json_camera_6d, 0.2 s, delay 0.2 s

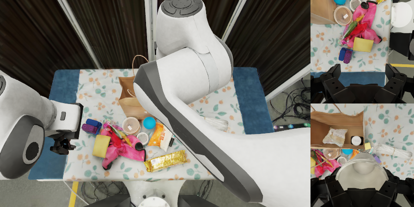R 50 -41 600, 2 38 93, 100 -7 1, 70. L -267 98 595, 3 36 93, 0 93 -36, 85. Camera 896, -3 -38 -92
{"right": {"position": [0.050, -0.041, 0.600], "rotation": [-0.069, -0.924, 0.376, 0.997, -0.072, 0.007], "gripper": 0.070}, "left": {"position": [-0.267, 0.098, 0.595], "rotation": [0.999, -0.014, -0.032, 0.002, 0.932, -0.364], "gripper": 0.085}}

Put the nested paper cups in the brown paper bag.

{"right": {"position": [0.009, -0.077, 0.604], "rotation": [-0.050, -0.925, 0.376, 0.998, -0.057, -0.007], "gripper": 0.070}, "left": {"position": [-0.267, 0.098, 0.595], "rotation": [0.999, -0.014, -0.032, 0.002, 0.932, -0.364], "gripper": 0.085}}
